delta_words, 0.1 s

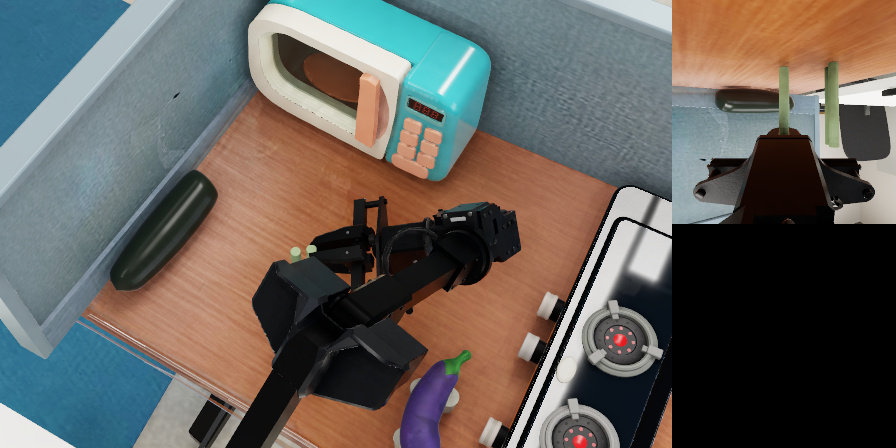R -9 780 403, -94 34 4, -4 0 -100, 9. Camera 857, 0 87 49, 100 0 0

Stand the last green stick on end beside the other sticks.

R down 3 tipaway 1 tipleft 1 close 5
